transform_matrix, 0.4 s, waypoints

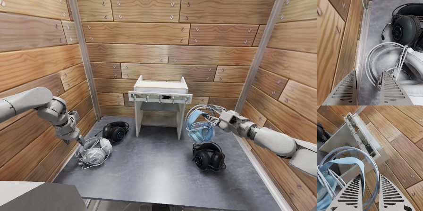R 369 -242 326, 89 42 -15, 36 -49 79, 48. L 312 508 112, 34 18 -92, 6 -98 -17, 73. Base. Camera -240 27 685, 88 0 -48, 1 -100 2
right matrix: -0.263 0.365 0.893 0.369 0.762 -0.490 0.424 -0.242 0.592 0.792 -0.149 0.326; gripper: 0.048
left matrix: 0.939 0.062 0.339 0.312 -0.001 -0.983 0.184 0.508 0.344 -0.173 -0.923 0.112; gripper: 0.073
base: 0.000 0.000 0.000

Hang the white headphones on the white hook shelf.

right matrix: -0.262 0.364 0.894 0.369 0.761 -0.491 0.423 -0.242 0.593 0.791 -0.149 0.326; gripper: 0.004
left matrix: 0.939 0.061 0.338 0.348 0.001 -0.985 0.175 0.521 0.344 -0.164 -0.925 0.031; gripper: 0.074
